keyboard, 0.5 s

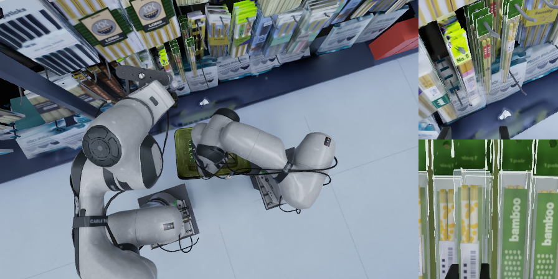R -3 1488 137, 0 100 1, -11 -1 99, 21. L -141 651 239, 10 81 58, 98 1 -18, 42. Camera 1514, 1 99 14, 100 -1 0

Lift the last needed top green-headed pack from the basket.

R> a6 r71 w4 x21 L> x1
